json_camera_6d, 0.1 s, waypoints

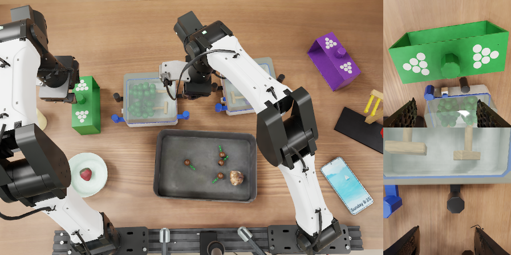R 0 -106 893, -20 33 92, -2 -94 34, 43. L -296 -91 808, 9 27 96, 4 -96 27, 54. Camera 902, -1 -30 -95
{"right": {"position": [0.000, -0.106, 0.893], "rotation": [-0.979, -0.055, -0.198, -0.015, -0.941, 0.338], "gripper": 0.043}, "left": {"position": [-0.296, -0.091, 0.808], "rotation": [-0.995, -0.019, 0.098, 0.044, -0.963, 0.265], "gripper": 0.054}}

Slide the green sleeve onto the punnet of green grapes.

{"right": {"position": [-0.009, -0.113, 0.892], "rotation": [-0.970, -0.021, -0.244, -0.058, -0.948, 0.314], "gripper": 0.044}, "left": {"position": [-0.307, -0.098, 0.819], "rotation": [-0.980, 0.144, 0.140, -0.095, -0.946, 0.309], "gripper": 0.054}}
